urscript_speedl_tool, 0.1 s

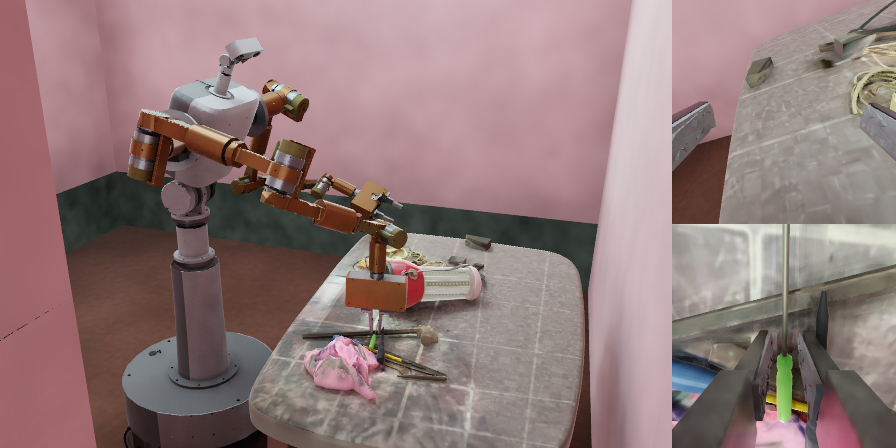R 105 833 1477, -1 100 1, 98 1 -20, 13. L 214 755 2183, 87 36 -33, -44 29 -85, 84. Camera 872, 0 34 94, 100 0 0

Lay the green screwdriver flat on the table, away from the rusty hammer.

speedl(in_tool([0.002, -0.001, 0.018, 0.00, 0.00, 0.00]), a=5) # right
rq_move(216) # right
speedl(in_tool([0.000, 0.000, 0.000, 0.00, 0.00, 0.00]), a=5) # left
rq_move(1) # left
